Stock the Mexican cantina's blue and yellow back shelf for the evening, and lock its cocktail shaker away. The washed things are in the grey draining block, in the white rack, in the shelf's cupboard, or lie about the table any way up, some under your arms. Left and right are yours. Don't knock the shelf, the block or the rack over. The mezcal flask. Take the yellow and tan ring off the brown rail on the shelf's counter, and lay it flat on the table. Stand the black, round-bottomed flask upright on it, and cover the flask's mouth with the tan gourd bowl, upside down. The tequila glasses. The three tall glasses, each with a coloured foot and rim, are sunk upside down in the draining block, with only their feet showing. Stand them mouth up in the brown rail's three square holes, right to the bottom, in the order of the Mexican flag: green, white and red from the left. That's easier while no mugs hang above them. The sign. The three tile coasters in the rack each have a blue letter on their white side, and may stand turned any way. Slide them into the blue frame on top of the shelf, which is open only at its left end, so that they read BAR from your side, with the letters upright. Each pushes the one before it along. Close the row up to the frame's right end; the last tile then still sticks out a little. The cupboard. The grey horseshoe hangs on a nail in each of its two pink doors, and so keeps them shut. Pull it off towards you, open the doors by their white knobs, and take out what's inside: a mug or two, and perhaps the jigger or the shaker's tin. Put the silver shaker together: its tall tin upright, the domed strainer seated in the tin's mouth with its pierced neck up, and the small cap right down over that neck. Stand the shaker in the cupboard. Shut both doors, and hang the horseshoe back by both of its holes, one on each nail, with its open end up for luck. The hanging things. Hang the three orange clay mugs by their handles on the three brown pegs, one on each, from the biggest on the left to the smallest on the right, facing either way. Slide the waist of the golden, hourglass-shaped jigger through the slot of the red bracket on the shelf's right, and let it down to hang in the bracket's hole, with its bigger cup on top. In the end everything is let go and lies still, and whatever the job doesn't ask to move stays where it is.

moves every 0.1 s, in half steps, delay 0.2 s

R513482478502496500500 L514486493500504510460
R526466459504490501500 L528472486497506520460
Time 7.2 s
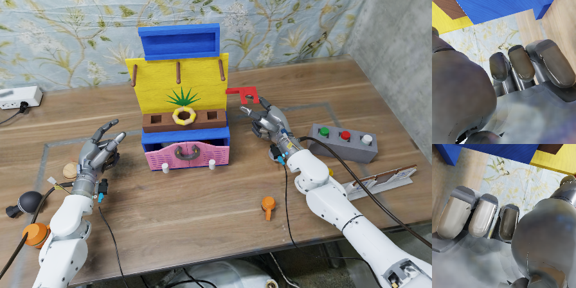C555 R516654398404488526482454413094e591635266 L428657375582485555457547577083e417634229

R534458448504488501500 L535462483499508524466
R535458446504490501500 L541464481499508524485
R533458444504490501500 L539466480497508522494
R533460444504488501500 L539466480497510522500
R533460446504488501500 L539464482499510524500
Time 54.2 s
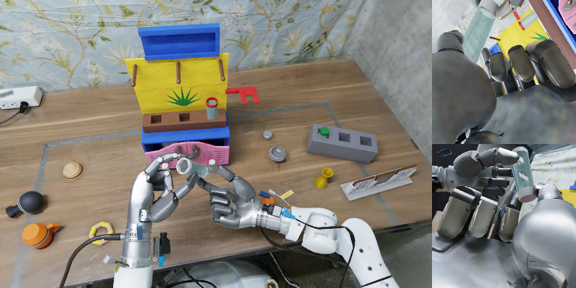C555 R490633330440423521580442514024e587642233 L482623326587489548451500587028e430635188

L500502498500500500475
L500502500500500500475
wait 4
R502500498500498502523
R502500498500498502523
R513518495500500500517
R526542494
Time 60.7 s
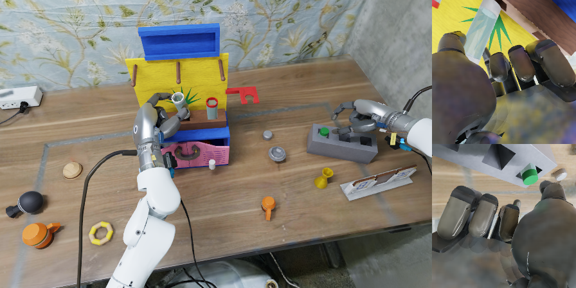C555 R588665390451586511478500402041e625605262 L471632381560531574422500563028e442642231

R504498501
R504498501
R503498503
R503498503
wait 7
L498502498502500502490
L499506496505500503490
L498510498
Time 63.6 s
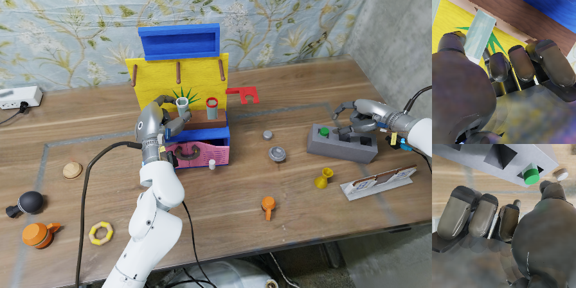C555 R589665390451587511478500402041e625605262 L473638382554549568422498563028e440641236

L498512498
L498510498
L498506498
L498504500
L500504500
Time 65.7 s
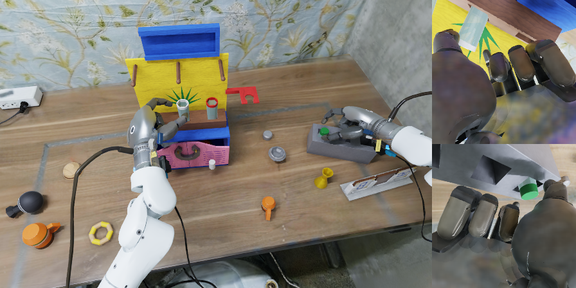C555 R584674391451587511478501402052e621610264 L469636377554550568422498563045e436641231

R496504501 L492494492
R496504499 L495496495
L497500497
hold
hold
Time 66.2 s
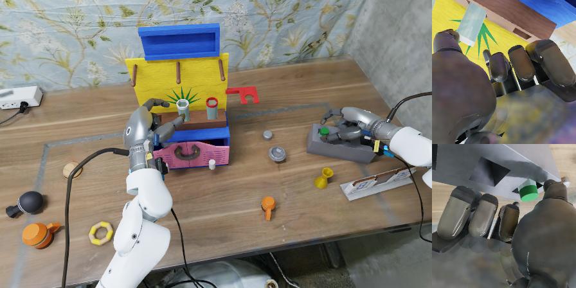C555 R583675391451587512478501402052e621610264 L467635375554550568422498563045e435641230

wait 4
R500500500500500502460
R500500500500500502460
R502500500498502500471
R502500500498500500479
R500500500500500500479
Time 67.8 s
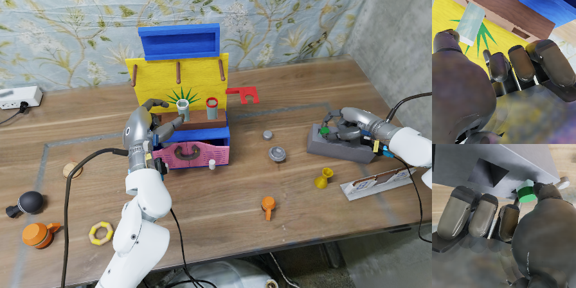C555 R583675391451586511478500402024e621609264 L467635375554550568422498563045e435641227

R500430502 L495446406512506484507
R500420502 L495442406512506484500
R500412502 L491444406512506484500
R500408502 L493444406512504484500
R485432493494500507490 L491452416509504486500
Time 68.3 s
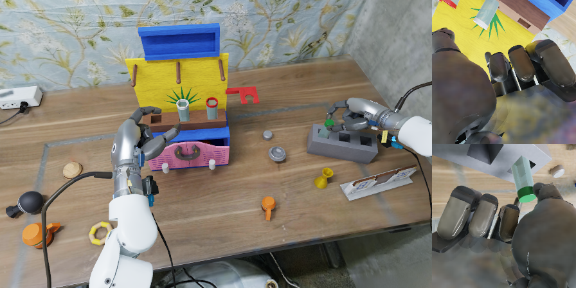C555 R583661391450586510477499403024e625604262 L466622355563536569426501567057e433641209

R471458483489502514490 L494458427507504487500
R466478478484502515490e497512493 L492462437507502489500
R459480474481502520490e495518497 L497472452506502491500
R450478474477502528490 L497482467505502495500
R447478471475502527490 L496486472503502495500
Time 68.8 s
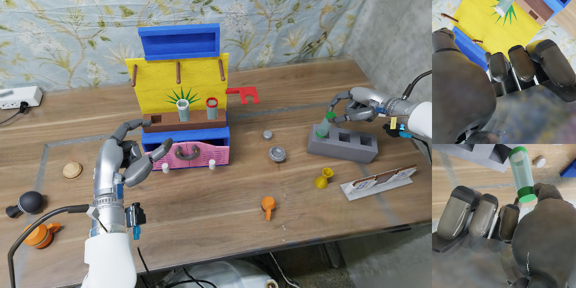C555 R577652386441581501477484404024e627601260 L465612338568525569428504569057e432637191

R447482471475504527490 L496482472503500495500
R445482471475502527490 L496482472503500495500
R446482469473502527490 L498482471503502495500
R447482469473502527490 L496488472503504495500
R446484467473502527490 L496490472505504497500
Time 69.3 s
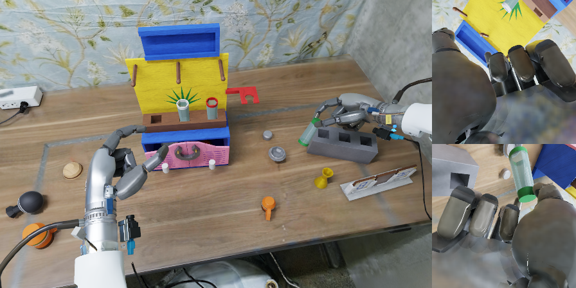C555 R563648377421560484482453413024e625605260 L465608330570519569429505571057e433633181

R446486469475504527490 L494496472505504497500
R446486469475504527490 L495498470503506495500
R446486467473502527490 L492500472503506497500
R448484468473502527490 L490502471503504497500
R446486467473502527490 L490502471505506497500
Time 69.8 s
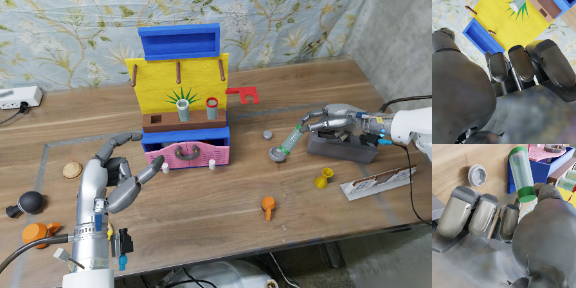C555 R550645369409534475494431428024e623609261 L464606323574514566433504574057e432628173

R446488467473502527490 L492506473503506497500
R446486467473502527490 L490514479502508498500
R446486467473504527490 L492518482504508499500
R446486467475504527490 L489524483504508501500
R448486468475504527490 L489524483502510498500
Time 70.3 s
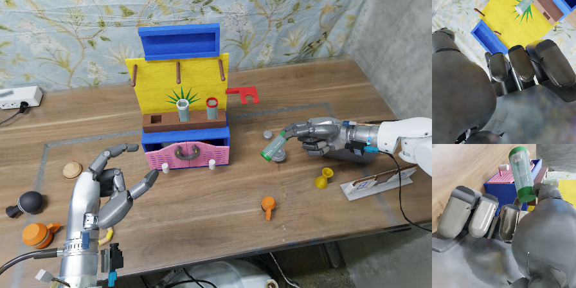C555 R538643361404507473509416446024e619615260 L463607318578510562438502578057e431624168

R450488468473504527490 L489522485502510498500
R448488468473502527490 L489522485504508501500
R448488468473502527490 L496524491504506499500
R448488468473504527490 L501524496503506495500
R448488468473504527490 L508524502504506493500
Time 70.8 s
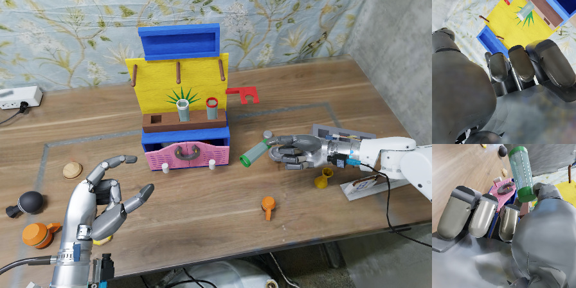C555 R525640353405477478529410466024e612623257 L461612314583508556444500583057e429622166

R448488466473504527490 L511522505505506495500
R450488466473504527490 L513522505505506495500
R450488466473504527490 L513522505506508493500
R450490466473504529490e468528468 L515522507506506493500
R450490466473502529490e471522467 L514520511504504493500
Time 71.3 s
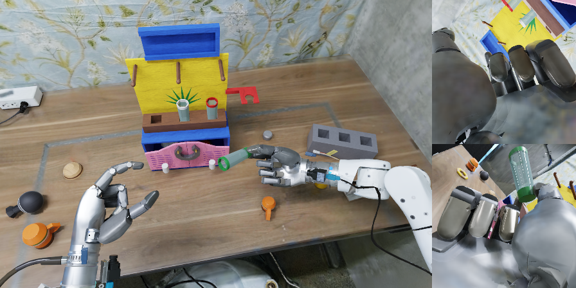C555 R512637344413451490549414487024e603633251 L464617314586501551449499586057e429625170

R449498464471502526490 L519516515504502493500
R447496463471504526490 L521514517504500491500
R467498476484502515490 L514508511504500493500
R470496479487500513490e489506477 L514506509501500494500
R471492481484502517490e489506477 L514506511501500494500
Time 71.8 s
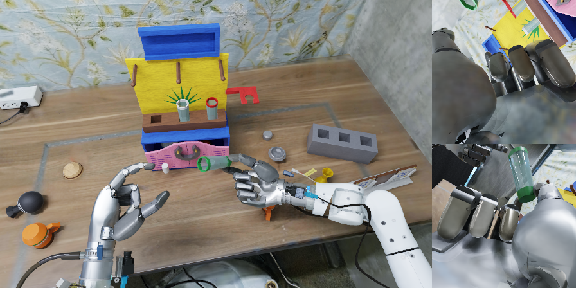C555 R500635337426433505567426503024e594639243 L468622317587495549451499587057e431629175

R465500474482502516490 L514506511503500495500
R479502483490502510490 L508504508
R484496488492500508490 L506502508
R486494491492502508490 L506502508501500496500
R482496490492502508490 L506502508
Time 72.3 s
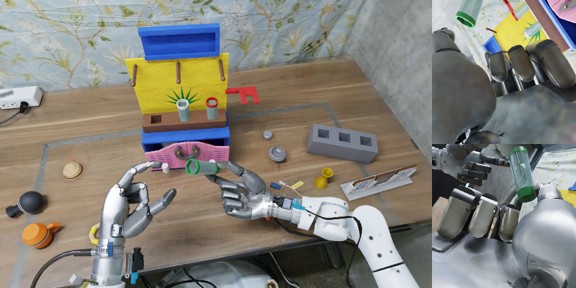C555 R495634333434426513575435510024e590641237 L471623319587492549451499587057e433632178

R484496488492500506490 L505502505
R488494491492500506490 L505500505503500497500
R488496491494502507490 L505500505
R488496491494502507490 L505502505
R489496493495500505490 L503500503
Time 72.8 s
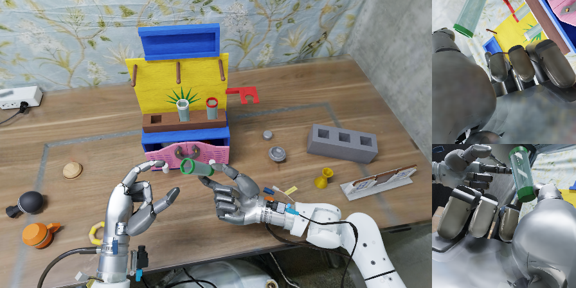C555 R491633331439423520579440514024e587642235 L472624320587490548451499587057e434633180

R495496497
hold
hold
hold
hold
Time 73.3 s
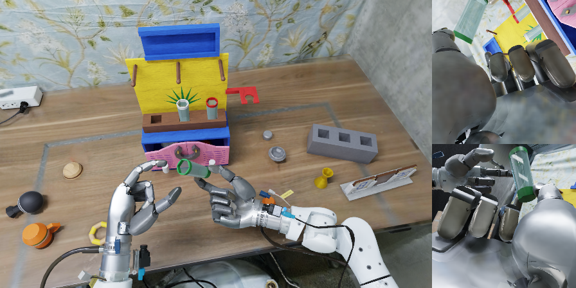C555 R490633330440423521580442515024e585642233 L473624320587489549451499587057e435634180

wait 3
L516498510500500498500
L529498515
L529498515498500500500
L522498511
L518496510
L517496508
L515498507
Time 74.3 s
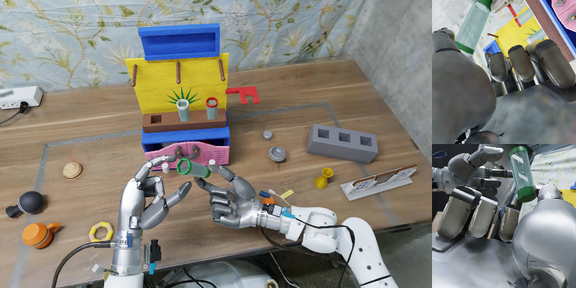C555 R490633330440423521580442515024e585642233 L478623323587490549451500587057e437635183

L511498507
L511498507
L511498507
L513498507
L507498504
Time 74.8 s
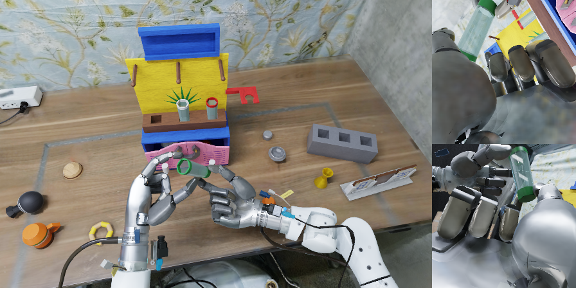C555 R490633330440423521580442515024e585642233 L481623325587489549451500587057e439636184

hold
hold
hold
L500502502498498500460
L500502500498498500460
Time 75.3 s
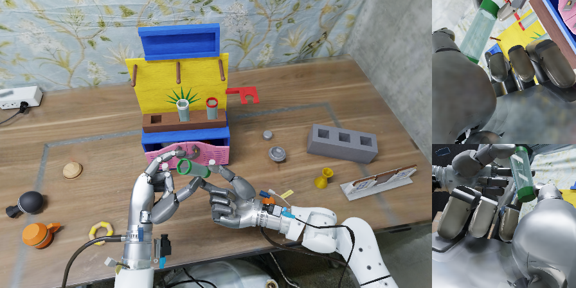C555 R490633330440423521580442515024e585642233 L482623326586489549451500587046e440637185

L500500498500500500467
L500500498500500500475
L500500500500500500475
L500502500500500500475
hold
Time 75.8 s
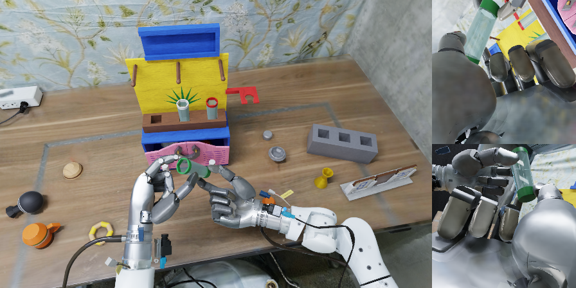C555 R490633330440423521580442515024e586642233 L482623326586489550450500587028e440637184

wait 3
R502500500500500502523
R502500500500500502523
R513518495500500500517
R525538491
R537550482503504486500
R543546475509506478500
R537522474512506476500 L484500525497496503490
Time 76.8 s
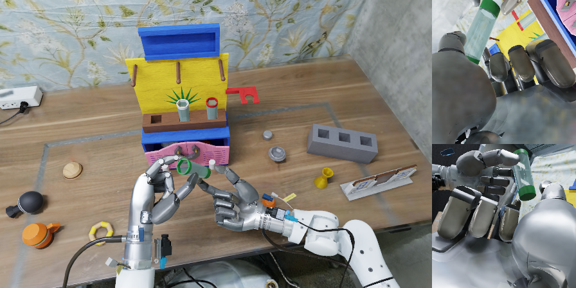C555 R494637328439423520579440514041e588641231 L482623326586490550450500587028e440637185

R526506477512506476500 L470504551492490508490
R518498477512506474500 L459500564491486512490
R517500479512506474500 L459498562493488513490
R519500480512504476500 L459498564493488513490
R519500480512504476500 L461500565491486512490
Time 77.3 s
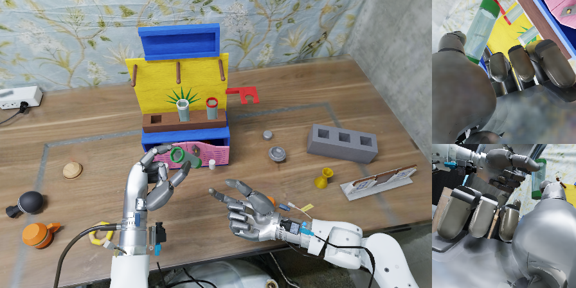C555 R499640322425436516566425503041e594637222 L476625337583499556444503583028e439639190

R513502489508504483500 L477496540496492507490
R516502491508502483500 L477496538496492507490
R523504491511502478500 L468504552493490511490
R527502490514502474500 L461502565491488510490
R528502492514500476500 L460500567491488510490
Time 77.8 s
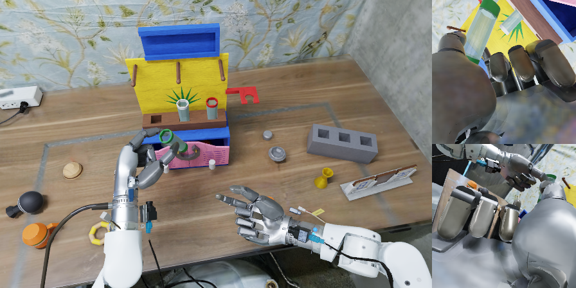C555 R503639318416447512552415495041e599633217 L468627349577510563436503577028e439641199

R531504497514498476500 L461502565491488512490
R535506498514496474500 L462502565491488512490
R538508503514494476500 L464502566491488512490
R543508510516492477500 L464502566491488512490
R544508512516492477500 L464502566491488512490
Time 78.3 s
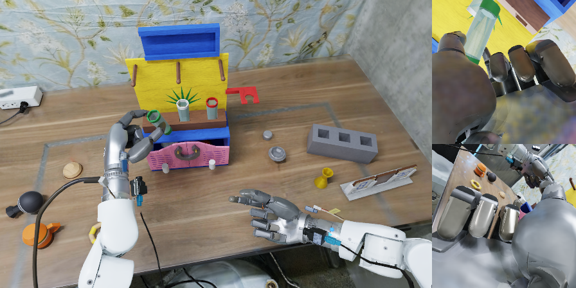C555 R511640317406465503534407485041e607628218 L457629367566525570427502568028e437643214

R555508521518488475500 L474512562494492509490
R564510525521484472500 L482522560497494505490
R573512531522484468500 L490520535
R571512531522484468500e558442544 L497506514
R571510529521484470500
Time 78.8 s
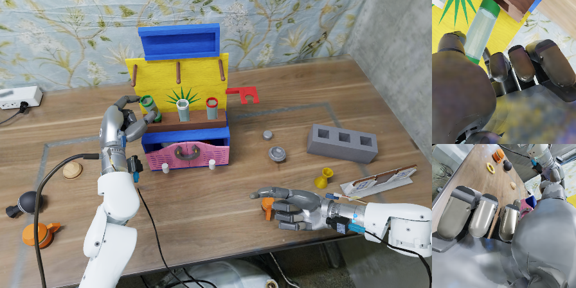C555 R523642320402485488518405474041e617620225 L452632379561532573423501564028e437642224

R571512529519484470500
R571512529519484470500
R569510528521484470500
R570512526521484472500
R568512526521484472500
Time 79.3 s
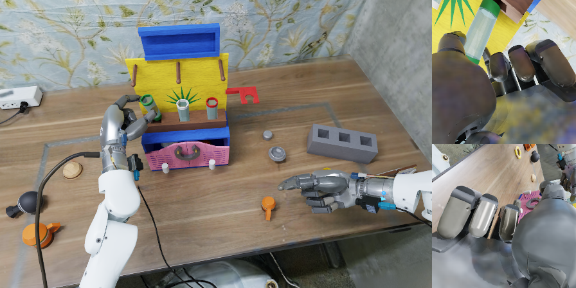C555 R541645327406517471497410456041e628605234 L452632379561532573423501564028e437642225

R570512526519484470500
R568510526519484470500
R568510526521484470500
R568510526521484472500
R568510524521484472500
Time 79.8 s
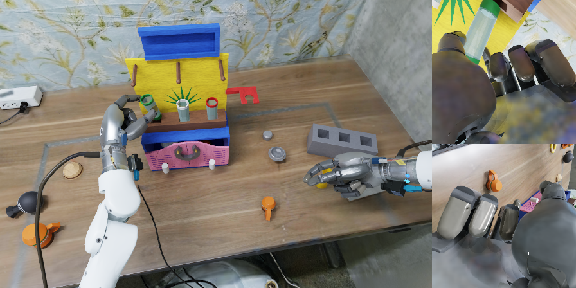C555 R558648332419546463484423439041e633595238 L452632379560532573423501564028e437642225

R568510526521484472500
R566508523519482471500
R568508524519482471500
R568508526521484472500
R566510525521484472500
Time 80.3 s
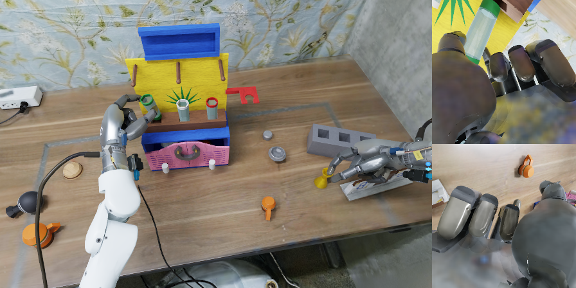C555 R574651338440571462477440423041e635589239 L452632379560532573423501564028e437642225

R564510523521482472500
R566510523521482472500
R566510523521484472500
R566508523519484471500
R566508523521482472500
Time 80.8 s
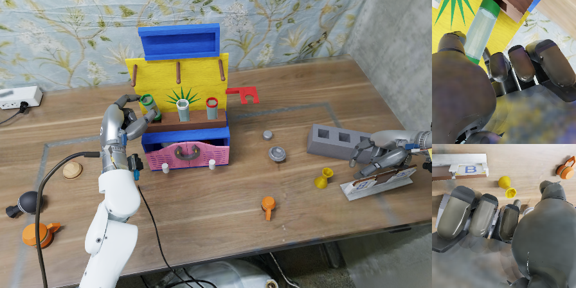C555 R589653343464588469478459411041e635587238 L452632379560532573423501564028e437642225

R566510525521482472500e500508492
R564510523520484474500e498510489
R564510523520484474500
R564510523521484472500
R565510521519484471500
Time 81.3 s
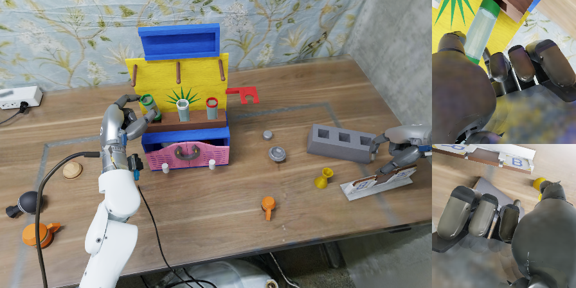C555 R605656349492598482485481403041e635587236 L452632379560532573423501564028e437642225

R559512520516482473500
R557514519517482471500
R552520516515482469500
R540522511511482470500
R533528508507482469500
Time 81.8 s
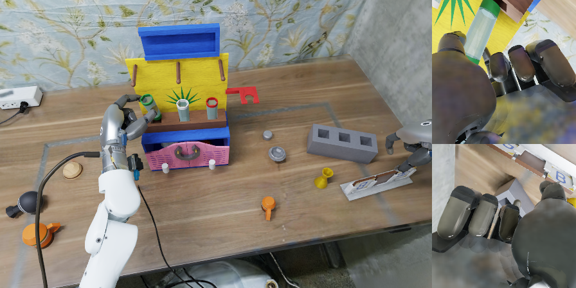C555 R622659355523597501500501400041e635586235 L452632379560532573423501564028e437642225

R527530508506482466500
R519534504506482466500
R514534503503482468500
R502524498500488482500
R502520500500490484500e499508504
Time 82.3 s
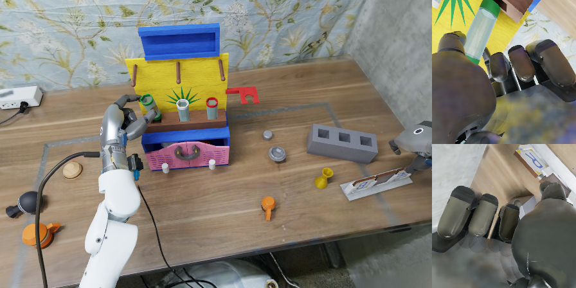C555 R629665357548587511514504401041e636585235 L452632379560532573423501564028e437642225

R507520504503490478500e497510503
R503522503503490480500
R498516502500492490500
R498512502500494492500
R503512503501494486500
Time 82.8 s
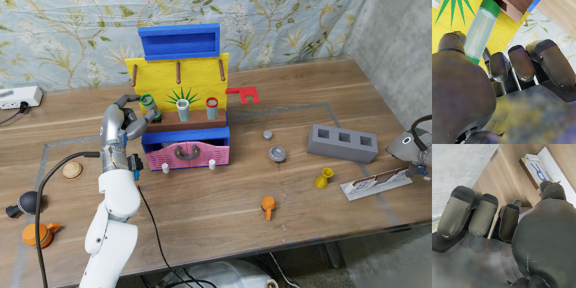C555 R630669357559579515522502402041e635585237 L452632379560532573423501564028e437642225

R506516501502492484500
R502518500501490486500e498512502
R502516500501492488500e498514502
R498510500499496494500
R496504501
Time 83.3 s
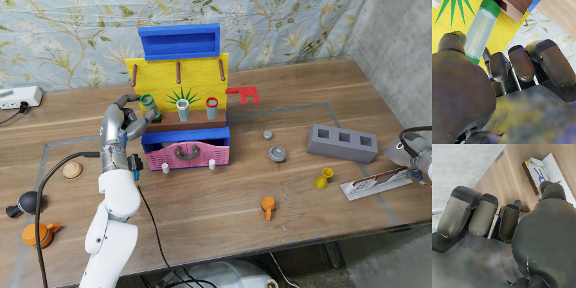C555 R632672358567571520528501404041e635586238 L452632379560532573423501564028e437642225

R497498503
R497498503
R497498503
R497498503
R497498503
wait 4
L498504498502500502490
L497506495503500505490
L499512496
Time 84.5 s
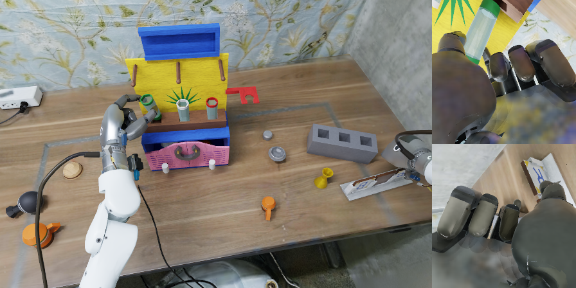C555 R632673358568571520528500404041e635586238 L452632379560531573423500564028e437642225

L501516496
L497512493
L492510490
L495510495495498503490
L500508500490500508490
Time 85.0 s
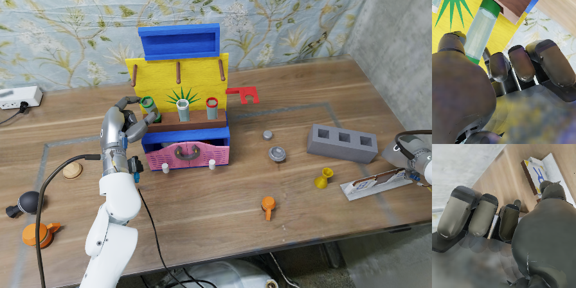C555 R632673358568571520528500404041e635586238 L451634378560532574423498564028e436642225

L505508505487500511490
L506506508487500511490
L506510508485500513490
L505510507488500509490
L503510505492500506490
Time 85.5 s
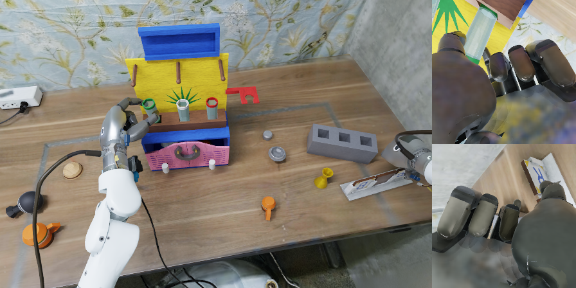C555 R632673358568571520528500404041e635586238 L452636379556546569423498563028e434641227

L503514505492500506490
L503512503495500505490
L502510500
L500516500
L498516500
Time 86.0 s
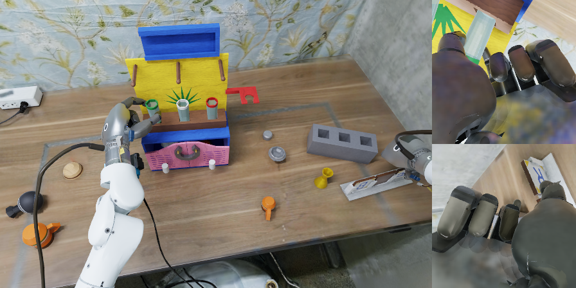C555 R632673358568571520528500404041e635586238 L453638380554550568423498563028e433641229

L500514498
L500500500500500500490
L500500500
hold
hold
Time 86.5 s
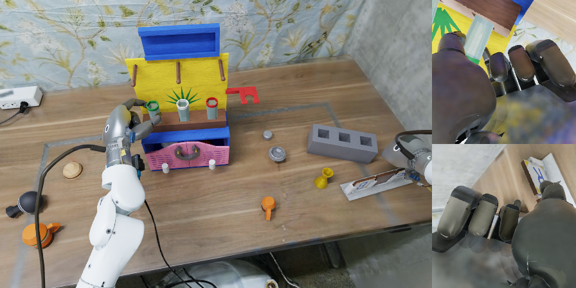C555 R632673358568571520528500404041e635586238 L453639380554550568423497564028e433641229

hold
R514516503500500500489 L500500500500500500522
R527530508502500500489 L498500500500500500522
R538538505500502500495 L492494490500500500518
R534536502 L486490482
R522522501e496520501 L487494485
R514512501e495524495 L487496485
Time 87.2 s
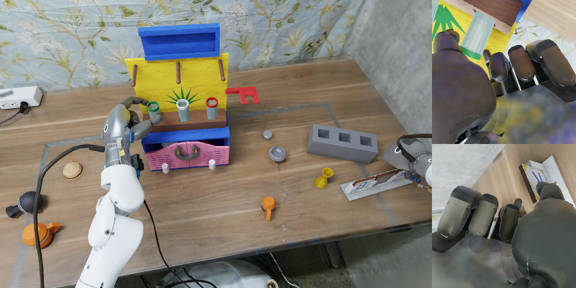C555 R636678360567571521529501404032e635587240 L452637379554550568423496564045e433641228

R508508500 L489496483
R510506500 L485496484
R511508498 L489498485
R509508498 L489498487
R507506497 L491498488
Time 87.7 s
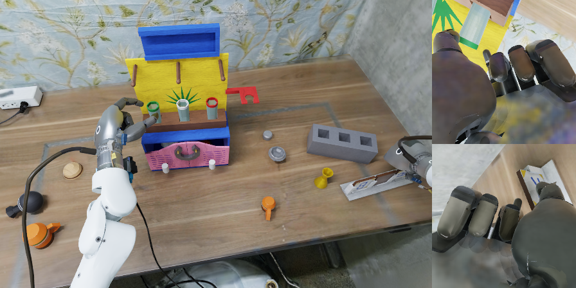C555 R638680360567571521529501404032e634590240 L449635376554550568423496564045e431641225

R508504500e495516493 L491498488
R508504500e495518493 L492498490
R506504499 L494502492
R504502499 L497504495
R505504497 L498506498
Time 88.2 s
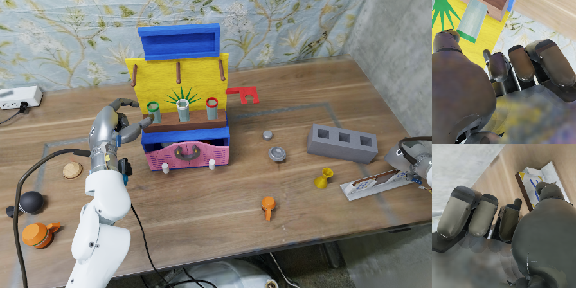C555 R639681361567571521529501404032e634592240 L448634374554550568423496563045e430640223

R505504495 L500506498
R505504495 L500506498
R505502495 L500506498
R505502495 L498506498
R505502497 L498506498
R505502497 L500504498
R505502497 L500504500
R505502497
R505502497
R505502497
R505502497
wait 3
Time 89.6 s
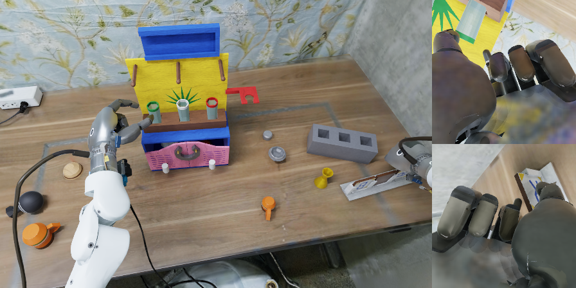C555 R639681360568571521529501404032e634592239 L448634373554550568423497563045e430640223

hold
R500500500500500500468
R500500500500500500468
R500500500500500500494
hold
hold
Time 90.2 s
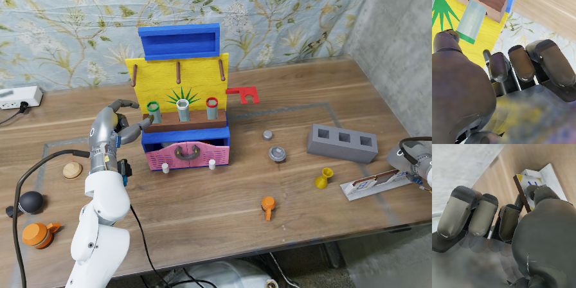C555 R639681360568571521528501404006e634592239 L448634373554550568423497563045e430640221

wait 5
R500484500 L509498471500502498486
R500468500 L519496443503504495486
R497456503 L525496428504506493494
R497468503 L516498450503504495500
R497462503 L513494452503504497500
R498452502 L518492439505504495500
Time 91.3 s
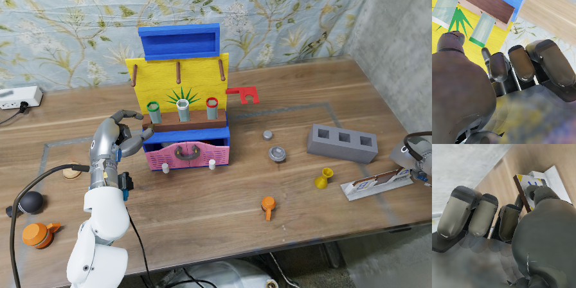C555 R640675360568571520528500404006e634591237 L452634362558546567425499566032e430640210

R497440503 L523494427506504493500
R495458503 L516500450
R477462493501498504497 L513496452503504497500
R458460478498496510497 L518490440505506495500
R450450476495494511497 L523494427503506495500
